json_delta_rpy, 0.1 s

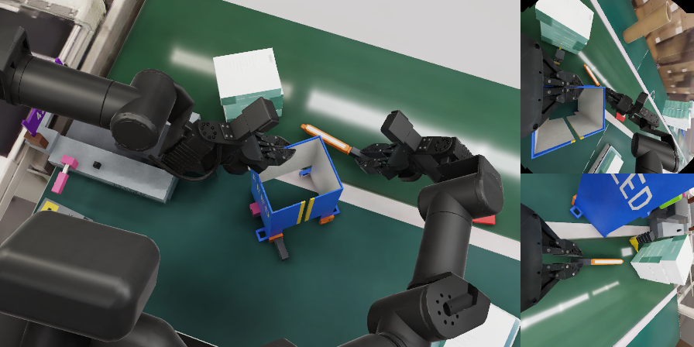R 558 -281 36, 12 60 -79, 98 -20 0, 16. L 451 -128 189, 46 -55 -70, -77 -64 0, 4. Camera 51 -217 1200, 32 11 -94, 34 -94 0

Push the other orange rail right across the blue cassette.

{"right": {"position": {"x": -4.1, "y": -16.0, "z": 2.4}, "rotation": {"roll": -1.1, "pitch": -1.6, "yaw": -0.8}, "grip": 0.00}, "left": {"grip": 0.00}}
